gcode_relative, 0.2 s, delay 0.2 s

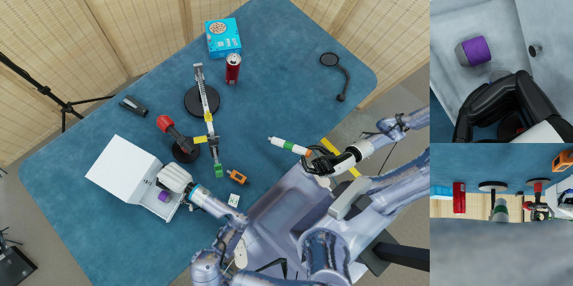R 205 -91 170, 89 28 -36, -30 95 1, 25, tips -23 94 112, -42 113 138, -31 76 72, -48 78 65, -63 79 55. L 450 302 44, 27 10 -96, 96 2 27, 35, tips 11 92 117, 31 120 140, 29 79 84, 44 75 72, 59 76 62. Camera 242 261 920, 22 -19 -96, -65 -76 0

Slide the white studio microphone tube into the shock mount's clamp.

T1 G91 G1 X0.0 Y0.0 Z0.0 A0.0 B0.0 C0.0 S0.0
T2 G91 G1 X-0.1 Y0.0 Z-2.4 A0.0 B0.0 C0.0 S0.0
